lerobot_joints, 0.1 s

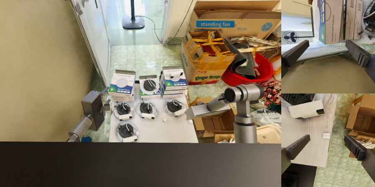R joints 114 -84 -96 -101 10 116 -3, 424 -281 64, 15 4 -99, 20 -98 -1, 69. L joints -64 -89 142 -122 58 49 45, 505 175 158, 88 -22 -42, -42 4 -91, 71. Torso joints 466. Base. Head 0 57. Camera 145 -2 740, 54 1 -84, 1 -100 -1
{"right_j1.pos": 114.3, "right_j2.pos": -84.3, "right_j3.pos": -95.8, "right_j4.pos": -101.3, "right_j5.pos": 10.2, "right_j6.pos": 115.9, "right_j7.pos": -2.9, "right_grip.pos": 75, "left_j1.pos": -64.2, "left_j2.pos": -88.7, "left_j3.pos": 141.9, "left_j4.pos": -121.9, "left_j5.pos": 57.9, "left_j6.pos": 48.6, "left_j7.pos": 44.9, "left_grip.pos": 77, "t1.pos": 465.7, "forward.pos": 0.0, "left.pos": 0.0, "turn_left.pos": 0.0, "pan.pos": 0.0, "tilt.pos": 57.2}

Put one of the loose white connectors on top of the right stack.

{"right_j1.pos": 113.4, "right_j2.pos": -84.3, "right_j3.pos": -96.2, "right_j4.pos": -99.2, "right_j5.pos": 10.1, "right_j6.pos": 113.2, "right_j7.pos": -2.9, "right_grip.pos": 41, "left_j1.pos": -64.2, "left_j2.pos": -88.7, "left_j3.pos": 141.9, "left_j4.pos": -121.9, "left_j5.pos": 57.9, "left_j6.pos": 48.6, "left_j7.pos": 44.9, "left_grip.pos": 76, "t1.pos": 465.7, "forward.pos": 0.0, "left.pos": 0.0, "turn_left.pos": 0.0, "pan.pos": 0.0, "tilt.pos": 57.1}
